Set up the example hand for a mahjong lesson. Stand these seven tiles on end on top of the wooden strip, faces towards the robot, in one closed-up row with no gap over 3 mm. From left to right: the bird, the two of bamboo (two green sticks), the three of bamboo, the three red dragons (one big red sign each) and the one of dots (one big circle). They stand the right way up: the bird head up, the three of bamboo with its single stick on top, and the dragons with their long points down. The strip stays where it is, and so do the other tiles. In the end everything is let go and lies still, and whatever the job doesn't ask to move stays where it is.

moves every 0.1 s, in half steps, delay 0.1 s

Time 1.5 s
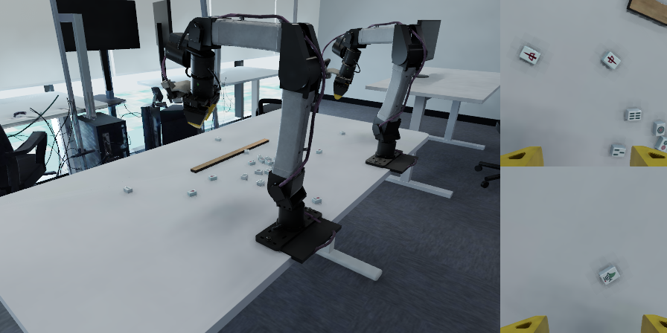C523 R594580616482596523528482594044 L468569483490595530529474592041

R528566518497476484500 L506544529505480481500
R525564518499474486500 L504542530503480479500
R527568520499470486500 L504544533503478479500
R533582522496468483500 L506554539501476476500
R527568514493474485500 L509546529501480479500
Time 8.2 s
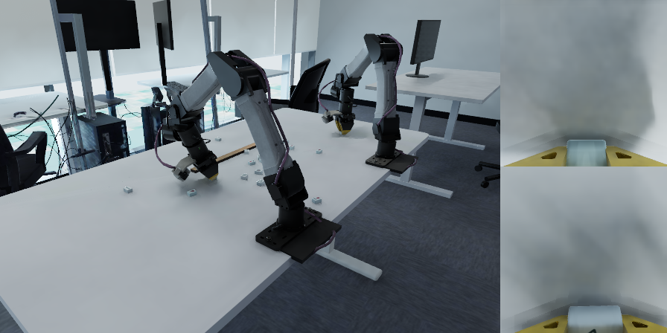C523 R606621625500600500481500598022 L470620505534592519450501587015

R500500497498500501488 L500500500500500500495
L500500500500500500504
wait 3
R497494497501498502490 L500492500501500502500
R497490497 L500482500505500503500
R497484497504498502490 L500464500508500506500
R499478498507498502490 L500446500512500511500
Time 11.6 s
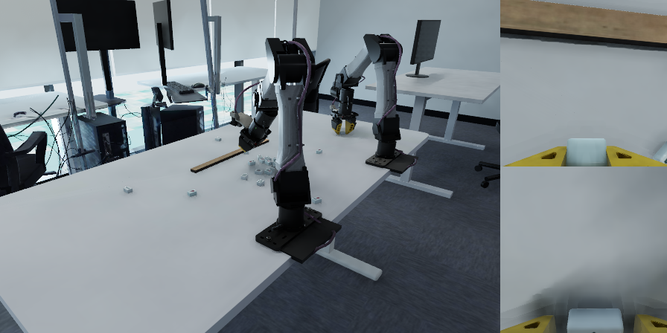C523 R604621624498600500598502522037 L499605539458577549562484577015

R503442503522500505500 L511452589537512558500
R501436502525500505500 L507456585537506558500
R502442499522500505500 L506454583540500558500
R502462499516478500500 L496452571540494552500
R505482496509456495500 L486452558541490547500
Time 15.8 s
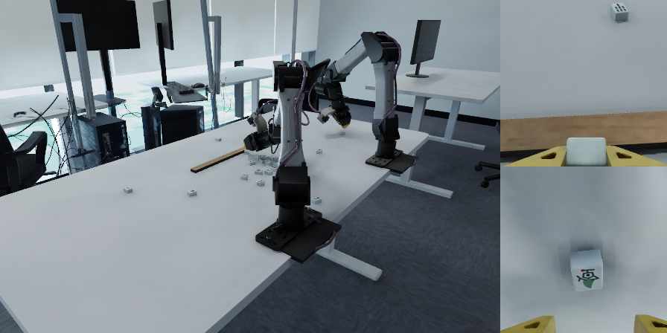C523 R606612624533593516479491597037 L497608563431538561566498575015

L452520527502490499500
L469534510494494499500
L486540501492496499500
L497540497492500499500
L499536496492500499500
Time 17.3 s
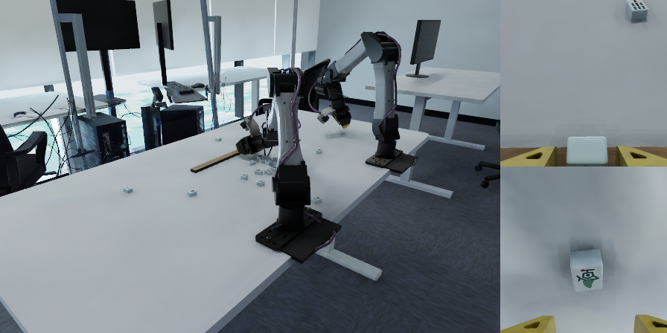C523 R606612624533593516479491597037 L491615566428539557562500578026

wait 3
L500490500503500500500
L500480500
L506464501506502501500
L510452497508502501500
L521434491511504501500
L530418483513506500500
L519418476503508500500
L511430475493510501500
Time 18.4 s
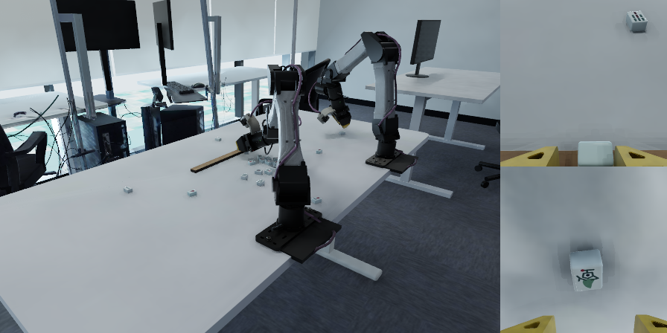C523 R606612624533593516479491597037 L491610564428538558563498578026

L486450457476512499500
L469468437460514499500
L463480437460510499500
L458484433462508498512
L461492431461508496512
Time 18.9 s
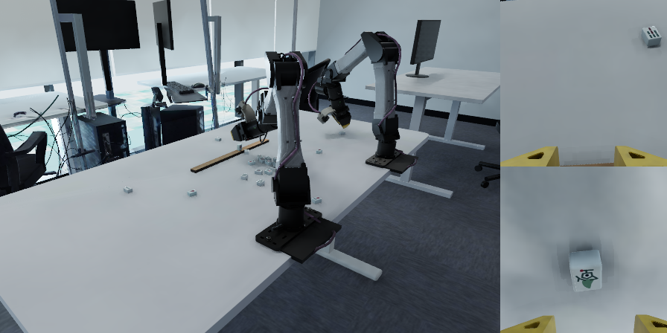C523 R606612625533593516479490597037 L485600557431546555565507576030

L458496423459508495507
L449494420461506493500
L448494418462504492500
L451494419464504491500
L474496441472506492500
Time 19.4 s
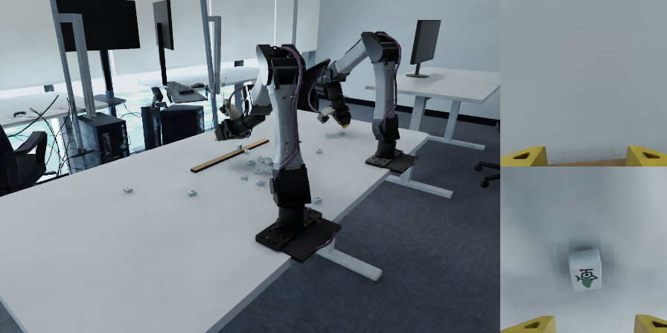C523 R606612625533593516480490597037 L472601544433560543565520574037

L473490445475506492500
L467486444477504491500
L455478439477502488500
L465472454485502491500
L466472453485502491500
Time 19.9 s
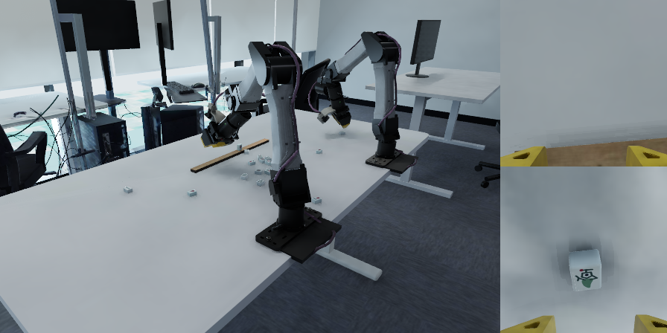C523 R606612625533593516480490597037 L462603532436571531564526572037

L466476450484502490500
L457478442481500487500
L466476453487500490500
L466480450487500487500
L468488449484500484500
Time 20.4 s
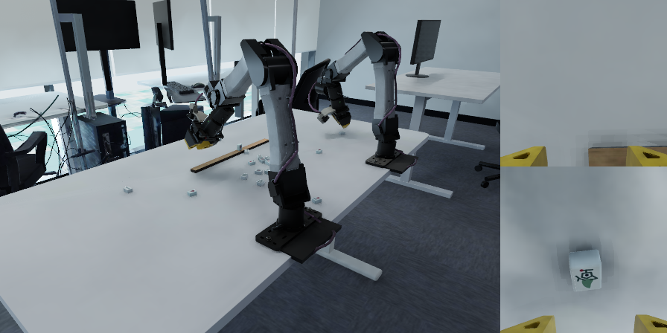C523 R606612625533593516480490597037 L452602523440577521563529573037

L457488442483498483500
L467492454487500487500
L471506452485500481500
L472518448481500477500
L460518442481500474500
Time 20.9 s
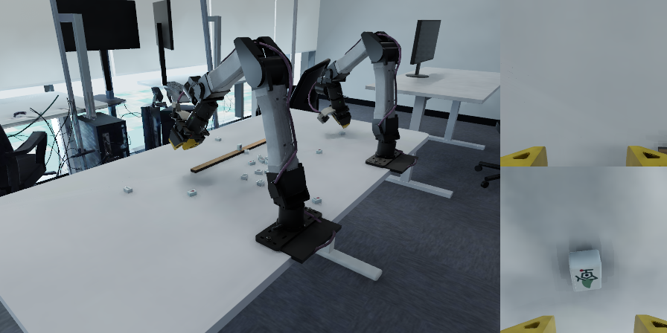C523 R606612625533593516480490597037 L442600514446583514562528574037

L472512450486500480500
L475514448487500477500
L475514448487500475500
L463514445487500472500
L477514454489500478500
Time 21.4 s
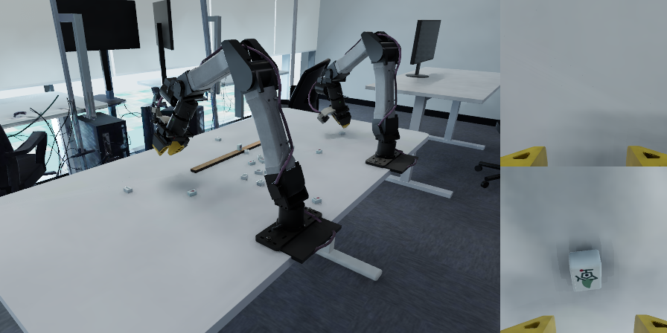C523 R606612625533593516480490597037 L430601504455589507560525576037

L481516451490502475500
L481518451490502472500
L476516458491502474500
L470520445493500469500
L474524441492502465500
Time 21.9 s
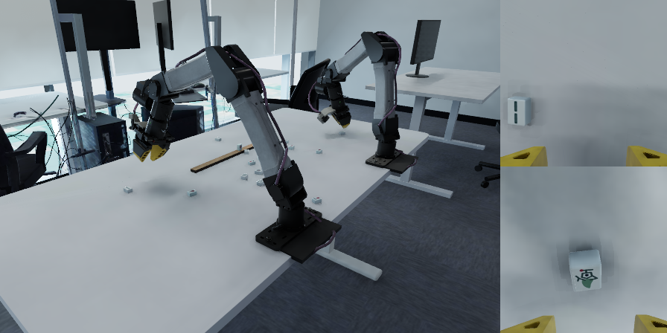C523 R606612625533593516480490597037 L421603496463593502559521578037

L490520459494504471500
L499522464494506471500
L507522468496506470500
L504516476498506473500
L505520475500506474500
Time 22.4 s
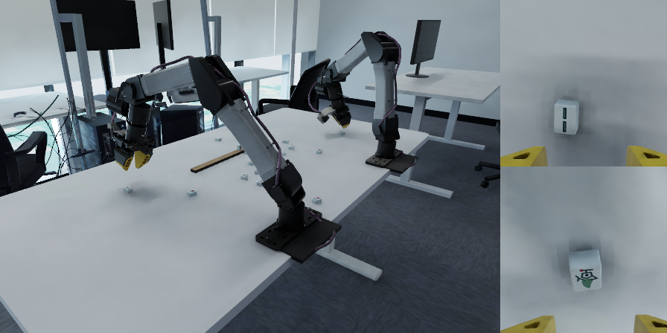C523 R606612625533593516480490597037 L412606488475597500559516579037

L511520473498506473500
L512520480498506476500
L514518486499506477500
L524514491499506480500
L525514492499508480500
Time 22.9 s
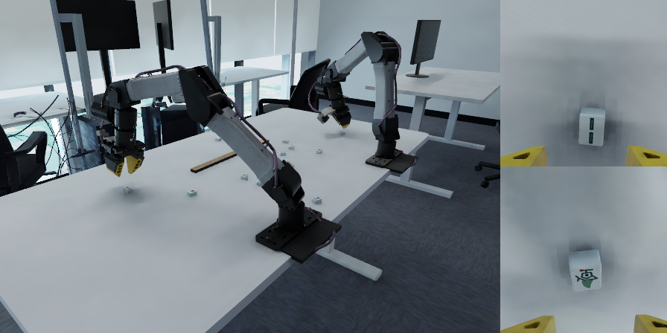C523 R606612625533593516480490597037 L408609484484599500560510579037

L522516492500508482500
L518518493502508480500
L519522492502506480500
L521516493500506482500
L526510497500506484500
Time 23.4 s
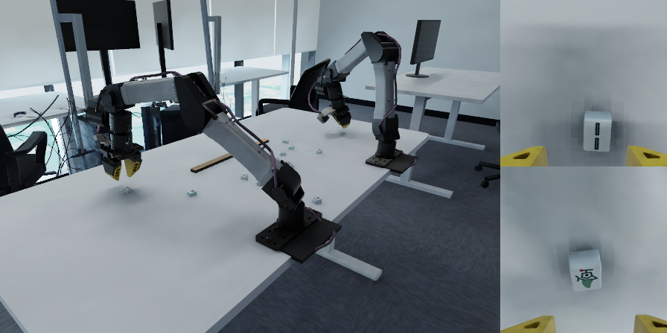C523 R606612625533593516480490597037 L408611483489599502562506578037

L524504501500506487500
L524502501500504490500
L521502501500504490500
L521502501500504490500
L518502500499504493500
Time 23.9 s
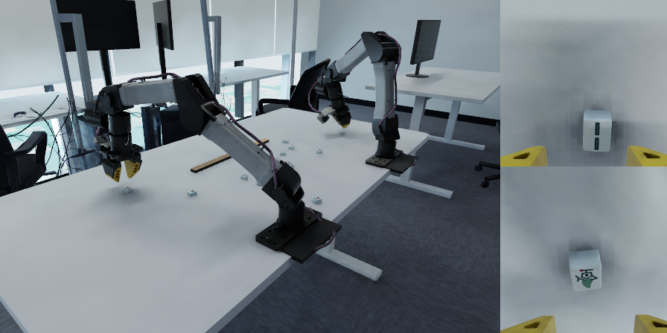C523 R606612625533593516480490597037 L409611483492600502563504578037

L513502503501502494500
L507502502
L506502501
hold
hold
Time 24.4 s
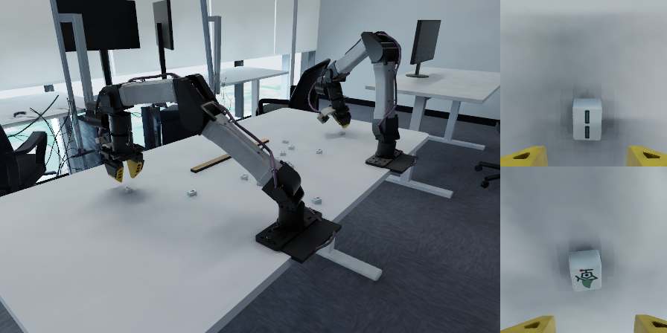C523 R606612625533593516480490597037 L410611482494600502564502577037

hold
R499514498495496497500 L500516500497502497500
R499524498491496495500 L500528500496502495500
R497532500488494492500 L502536499496504495500
R500538500487494490500 L502532499496502495500
R503538497487496490500 L499524498
R503534497488496492500 L497522500497500497500
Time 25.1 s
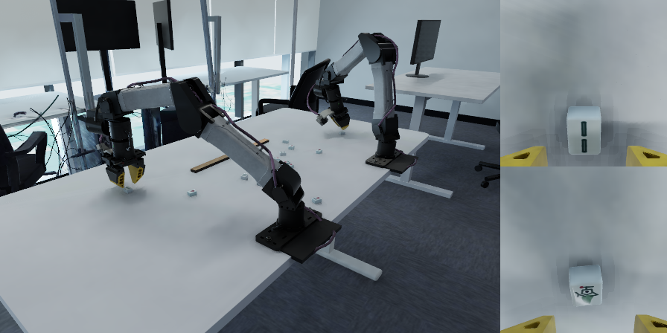C523 R605615625534593514478494597037 L411616482498600501565501576037

R503530500489498493500 L497524500
R503526500492498494500 L496520501
R503524497492498494500 L493512501
R505526496492498494500 L493510501498500501500
R505524496492498494500 L493510501
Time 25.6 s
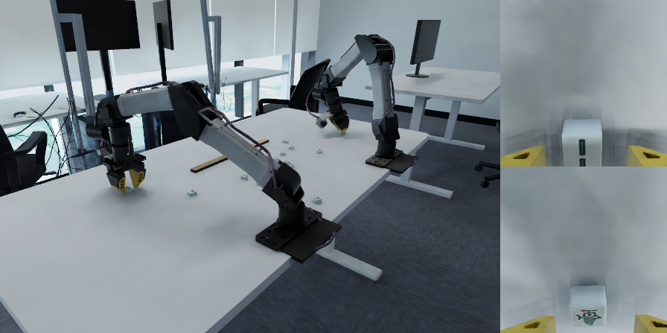C523 R605618625536593511478497597037 L412619482500600500565500576037

R505524496492498494500 L493510501
R503520497492498494500 L493506501
R504516499493498495500 L491500502
R503516497493498495500 L491500502
R506514495493498495500 L491500502
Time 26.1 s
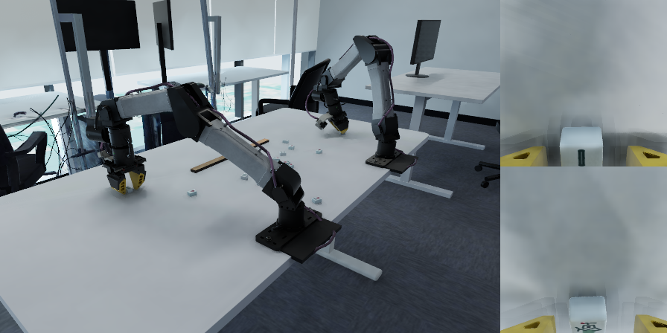C523 R605619625536593510478498597037 L412621482501600499565500576037

R506516495493498495500 L491500502
R506514495493498495500 L491500502
R505508496 L493500501
R504502499 L496498501
hold
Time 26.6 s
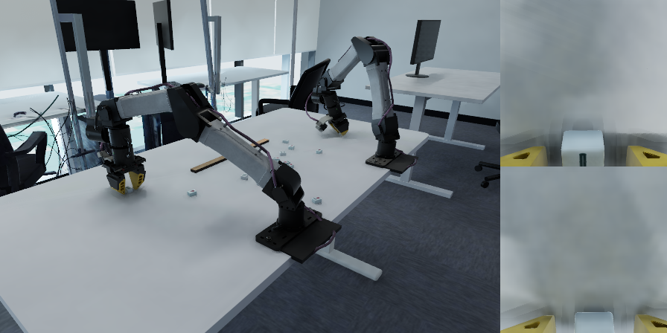C523 R605621624538592508477501597037 L411621482500600499565500576037

hold
hold
hold
R502500499500500500472 L500500500500500500472
R502500499500500500472 L500500500500500500472
R502500499500500500485 L500500500500500500486
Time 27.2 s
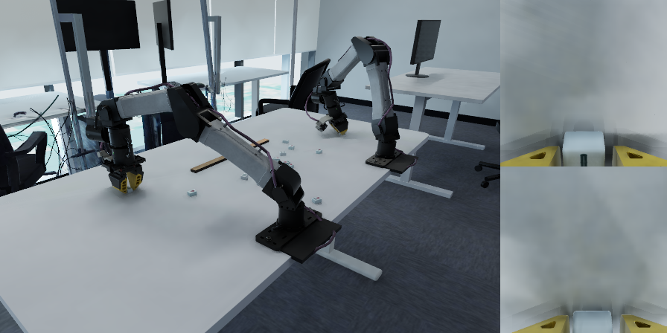C523 R605621624538592508477501597015 L411621482500600499565500576015

R502500499500500500494 L500500500500500500495
R502500499500500500495 L500500500500500500495
R502500499500500500495 L500500500500500500495
R502500499500500500504 L500500500500500500504
hold
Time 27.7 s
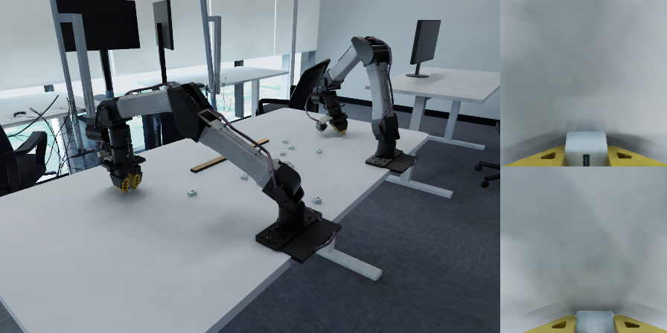C523 R605621624538592508476501597015 L411621482500600499565500576016

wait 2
R500490497503500500500 L501494502
R502480499507500502500 L501488504501502502500
R502462499512500505500 L501482504
R500446500518502509500 L501480502501502504500
R492446499525506511500 L500480500501526504500
R488458495527510511500 L502482499500550503500
R466472474531508513500 L502480499500582503500
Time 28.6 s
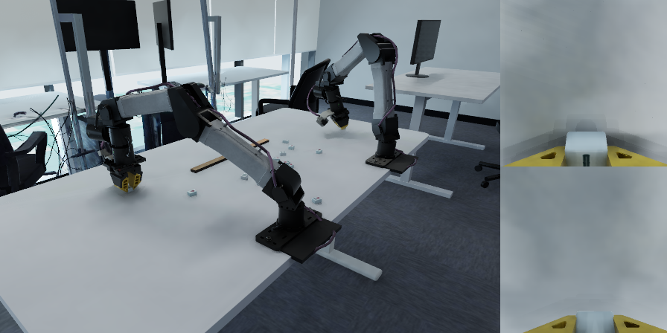C523 R605614624535592515477493597015 L411621483499600500569501573015

R444476463540506517500 L502480499500602503500
R442476470538504518500 L502478499500592503500
R436474475539504522500 L500478500500594503500
R434476477538504524500 L500478500500596503500
R435478471536502525500 L500478500500596503500
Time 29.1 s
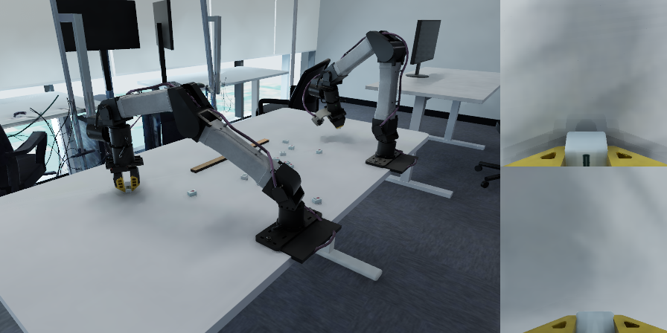C523 R595611614528590533475474593015 L411620482498600499597502523015

R425478463533498530500 L503482500500600503500
R424478464531498531500 L503482500500602503500
R425478466530498533500 L503482500500600503500
R424478464526498535500 L506482501500590503500
R423478463525498536500 L507482499498578501500
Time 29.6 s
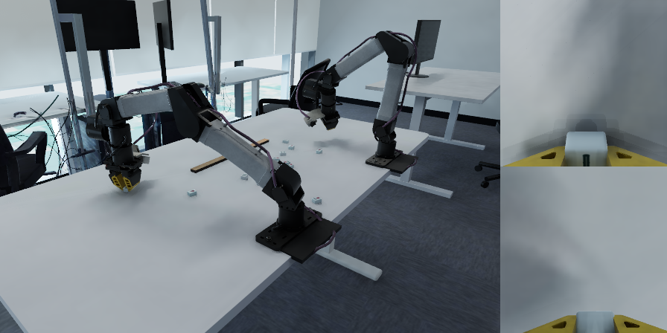C523 R582609604514587547470458586015 L410621481498600500594502465015

R419476461522496539500 L507480499500570500500
R416478458520496540500 L507482499500550500500
R416478458517498543500 L507484499502530499500
R415478456516498544500 L509488498500516497500
R436478475512502537500 L509488498500510497500
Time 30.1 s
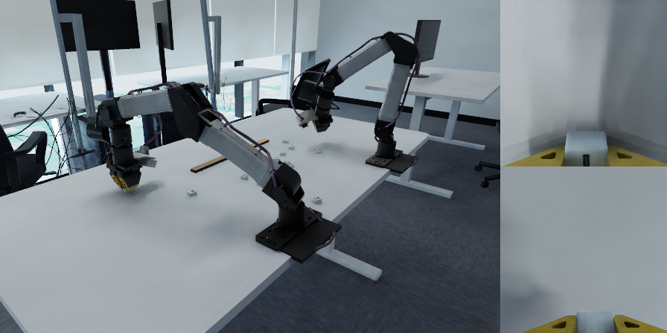C523 R568607593495583555469446579015 L410621482497600500580502441015

R434478474511504538500 L509492498500506497500
R428476469509504539500 L509494498
R415476456507502543500 L509498498
R429480468505502537500 L509498498
R427480472503506539500 L509498498
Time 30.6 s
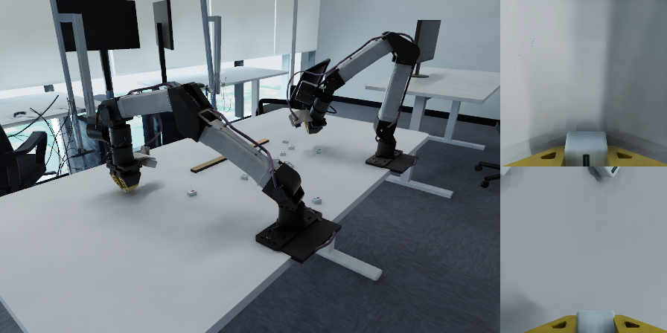C523 R559606585482580557473440575015 L410621481497600500579502439015

R421476467503506542500 L509500498
R406474455501504546500 L509500498
R418472464500504541500 L509500498
R415468466499508543500 L509500498
R411468464497508544500 L509500498
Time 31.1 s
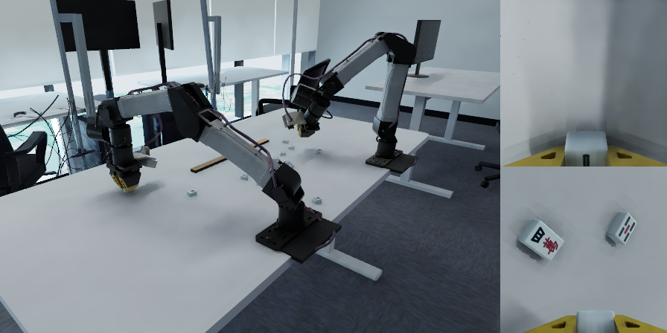C523 R548606577470577557480437575016 L410621481497600500579502439016

R400468451495506548500 L509500498
R417470462496506542500 L509500498
R417468462494510544500 L509500498501500494517
R412466459491512546500 L509500498501500494517
R399466446489510550500 L507500499499500496511
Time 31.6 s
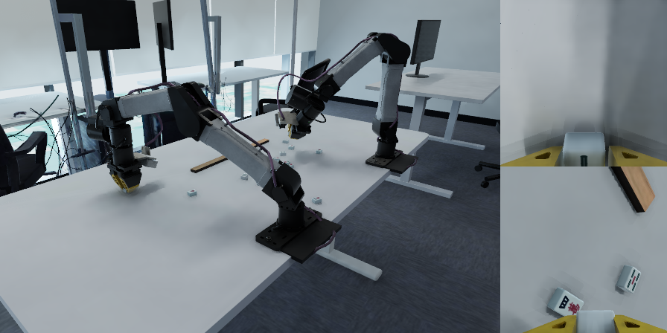C523 R538605569460573556488436576016 L411621481498600500579502438026

R417468459492508543500
R419468461490510545500 L494500502
R416466458488512546500 L493498504
R402466444487514550500 L493500504
R419466455487512544500 L494504502
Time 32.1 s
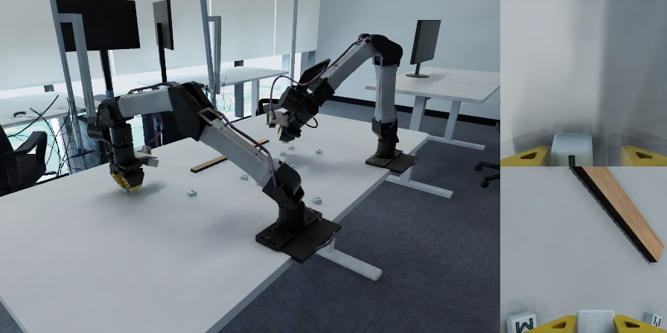C523 R525605559450568554500438578016 L411620481499600500579501438031

R419466458486514546500 L498498501501498502500
R416464458484514547500 L498490501
R403466445481514549500 L498480501501498504500
R397466435478514552500 L498468501504498507500
R398464436475516554500 L497456500505498509500
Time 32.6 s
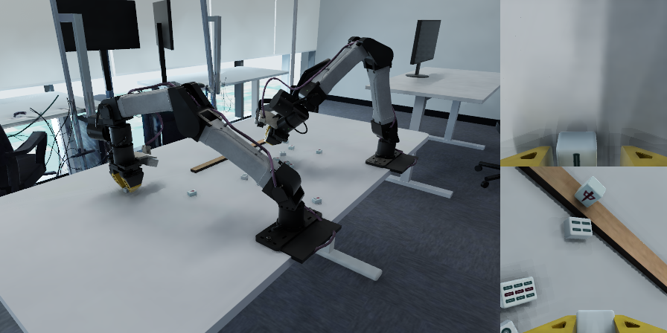C523 R512604550441562552513444582016 L411620481499600500579500438031

R405464444476518553500 L496446501506500511500
R409464446475520554500 L491430505507500515500
R407466444472520554500 L491422505508500516500
R418466451474518550500 L493426504507500515500
R415466451471520553500 L496438501506492513509
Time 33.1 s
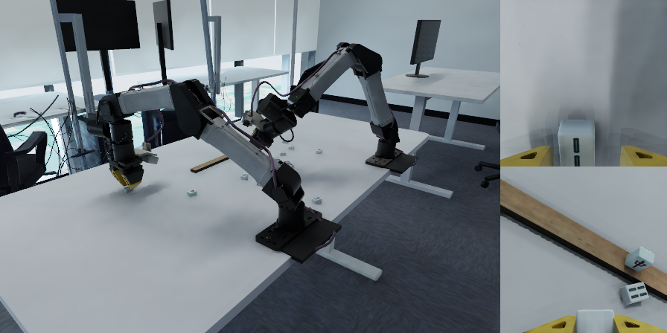C523 R497603539433555550529458586016 L411616481497600501579503438031

R413466448469522557500 L498454501505484509509
R427468459473518549500 L498462501504484507505
R434472461471518550500 L496464501504480507500
R438472466468520552500 L496464501504476507500
R437474471466522554500 L496464501497482513500
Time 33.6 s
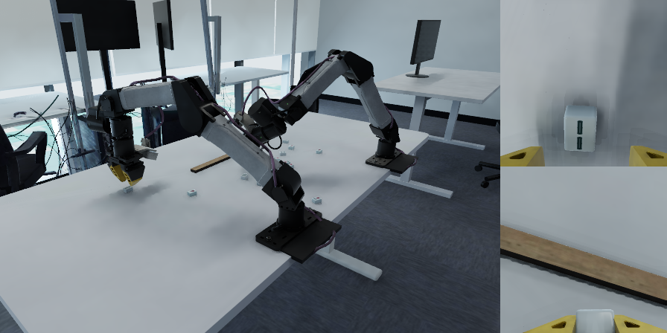C523 R487603533428549550542474587016 L411614481496600502582504443040

R445476478468522552500 L494464499490490516500
R457492492476520540500 L494466499482498522500
R460502502483516530500 L493464501479502525500
R464508506488512523500 L489460499480502527500
R469508510490510519500 L480456498484502528500
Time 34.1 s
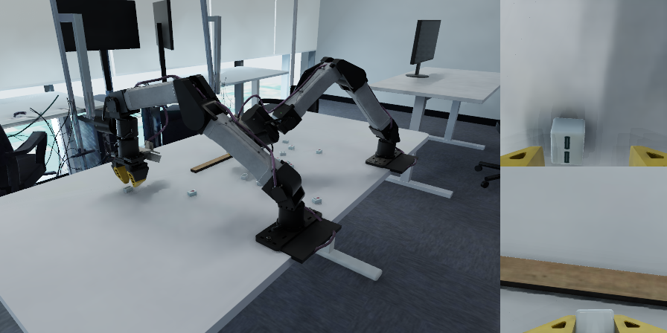C523 R481607530426544551552489584016 L413616482493599492582501443040

R474494506492508519500 L479456494489498525500
R471488509492508519500 L479456494489498525500
R468484511492510522500 L482458497488500526500
R468488511492510519500 L486460499488500526500
R469492513492510519500 L487458500488502526500
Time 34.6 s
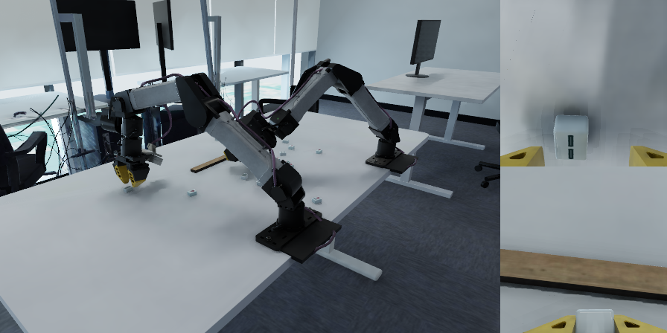C523 R480611531427544552553489584016 L413616482488598485581501442040

R470494511494508518500 L483456501489500527500
R475492510494508518500 L480454498492500525500
R477486506494506518500 L480458498487500529500
R478480505494506518500 L482460497481502531500
R477476503492506519500 L483460498486500527500
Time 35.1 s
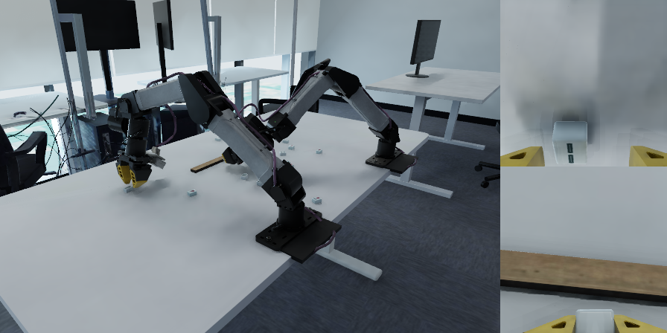C523 R478613532428544553554489583016 L413617482480595476579500438040

R477476503492506519500 L482456500492500525500
R478476505492506519500 L479452497498496523500
R481480505494506518500 L482454494500496518500
R487488503495504512500 L483454496501496517500
R493494501498502507500 L483454496501496517500
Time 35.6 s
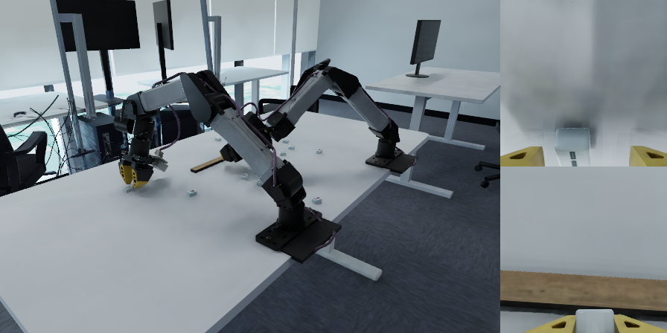C523 R476610533426540554557495582016 L413617483476593472577501437040

L486460499503496516500
L490474498502498512500
L496492498
L500506500
L503510500
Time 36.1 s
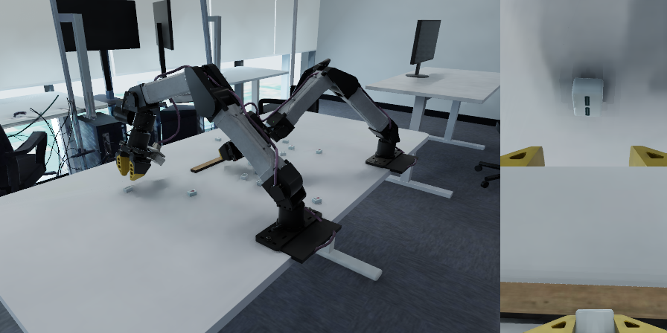C523 R475610533426539554558497582016 L411611482469591473578508438040

L502510499
L502510499
L502508499
L503508500
L503508500
L501506502
L500504500
L500504500
L500504500
L501504502
L501504502
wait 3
R485506513498504501500 L493522498498500494500
R469508525498506504500 L488538495495500491500
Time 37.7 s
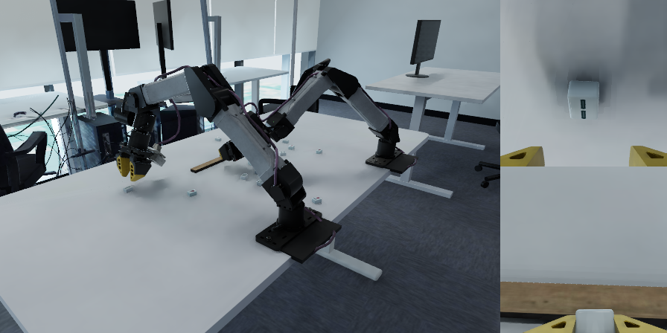C523 R475610533426539554558496582016 L411611482470591473578507438040

R458512534497508505500 L488548495495500491500
R460512543498510507500 L497550490494500489500
R474514532498508504500 L501534492495500491500
R486516514498504501500 L499520496496500493500
R494514502 L497510497
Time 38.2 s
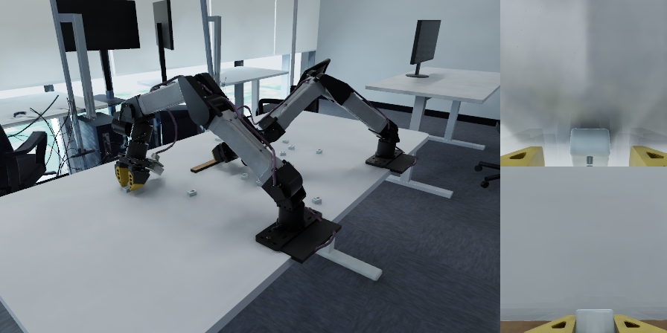C523 R469614539428538558562498579016 L410620482474592470579503438040

R497514500500500500500 L500506497
R497510500 L503504495
R496508498 L503504495
R496504498 L503504495
R496502498 L503504495
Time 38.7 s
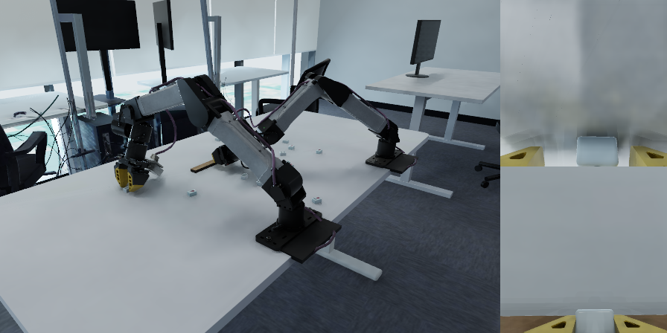C523 R469616539428539558562497579016 L409620482474592470579502438040

R496504498 L503504495
R496504498 L502502496
R496504498498500501514 L500500497499500498470
R497504500500500500510 L500500500500500500470
R499502498500500500506 L500500500500502500483
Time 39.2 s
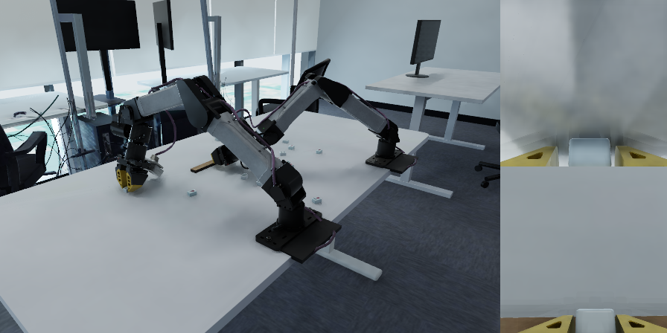C523 R469617539428539558562497579027 L410620482475592469579501438015

R499496498 L501500502500502500494
R497490500 L500500500500500500495
R497490500 L500500500500500500495
R497492500 L500500500500500500504
R499482498 L501490502501500502500
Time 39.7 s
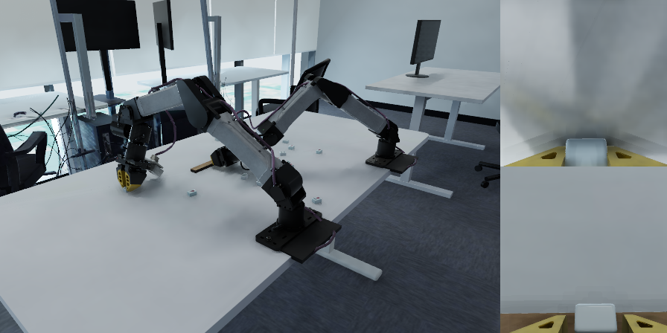C523 R469617539428539558562497579026 L410620482475592469578500438015

R500474500498500504500 L500480500503500503500
R503460495497498505500 L500464500504500507500
R505444491498498507500 L500446500506500511500
R514428483496496508500 L504442505508494516500
R525412477496494508500 L502438512513488523500
